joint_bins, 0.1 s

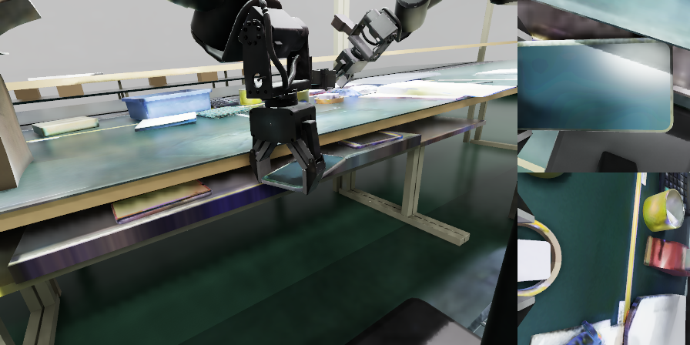R joints -54 -68 95 -113 -87 3 -38, 449 -255 52, 70 11 -71, 15 -99 -1, 70. L joints -54 56 -116 -132 81 59 48, 85 194 -46, 0 0 -100, -94 -34 0, 78. Camera -246 418 126, 82 -44 -35, -50 -86 -9

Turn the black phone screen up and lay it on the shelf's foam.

128 128 128 128 128 128 128 166 131 131 132 130 136 120 134 88
